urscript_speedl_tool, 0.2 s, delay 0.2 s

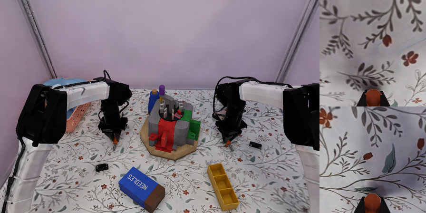R 269 660 562, 1 100 -3, 94 1 34, 18. L -182 661 570, 0 100 -7, 100 0 -6, 18. Camera 679, 0 65 76, 100 0 0

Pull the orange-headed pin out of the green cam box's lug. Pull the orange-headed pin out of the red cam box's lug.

speedl(in_tool([0.000, 0.000, 0.000, 0.00, 0.00, 0.00]), a=5) # right
rq_move(255) # right
speedl(in_tool([-0.002, 0.001, 0.000, 0.00, 0.00, 0.00]), a=5) # left
rq_move(255) # left
